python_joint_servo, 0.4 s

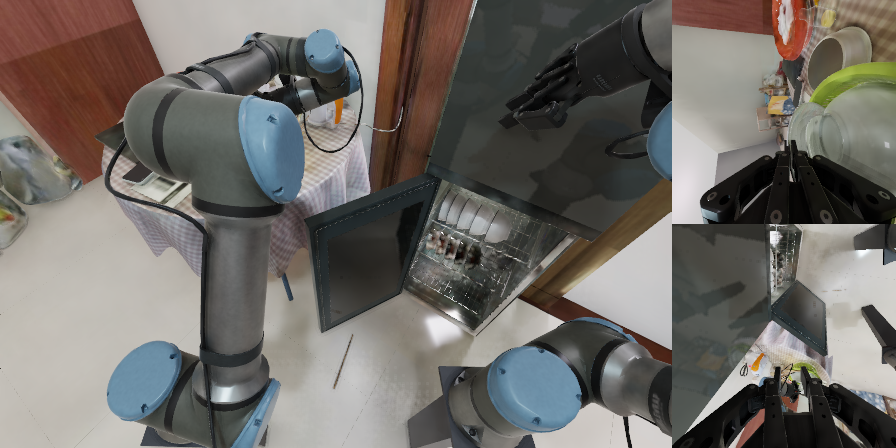R joints -66 -49 -109 -74 98 140, 334 -269 1005, 48 36 -80, -83 46 -30, 32. L joints -104 -124 -65 -134 150 -52, 591 268 818, -15 94 -32, -2 -32 -95, 5. Camera -111 -2 1273, 63 2 -78, 2 -100 0
right.servo_j([-1.156, -0.850, -1.903, -1.295, 1.706, 2.448])
right.gripper.move(0.032)
left.servo_j([-1.810, -2.164, -1.128, -2.339, 2.626, -0.907])
left.gripper.move(0.005)

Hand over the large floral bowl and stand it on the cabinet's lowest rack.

left.servo_j([-1.808, -2.146, -1.099, -2.381, 2.629, -0.904])
left.gripper.move(0.000)
